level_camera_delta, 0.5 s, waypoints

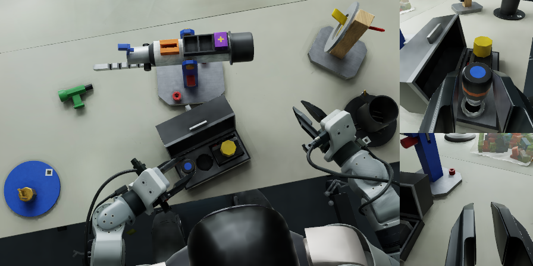R 190 818 216, -57 26 78, 81 0 59, 14. L -25 846 108, 77 25 58, 60 0 -80, 28. Camera 933, 0 98 20, 100 0 0

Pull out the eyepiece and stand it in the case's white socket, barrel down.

R500500500500500500499 L498504501500498501472
